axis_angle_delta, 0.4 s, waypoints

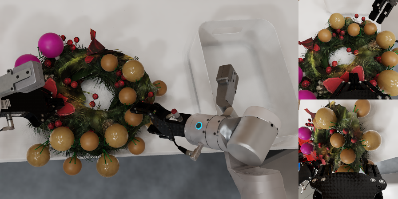R 539 -141 111, 37 52 -77, -45 -62 -64, 59. L 582 31 93, 21 -80 -56, -97 -24 -2, 1. Camera 294 -4 855, 36 -18 -92, -7 -98 17

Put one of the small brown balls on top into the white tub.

right position: 1.3 1.7 -2.5; rotation: 0.47 -0.58 0.66 0.7; gripper: 5.9
left position: -0.6 1.4 -2.4; rotation: 0.80 0.45 0.40 3.3; gripper: 0.2
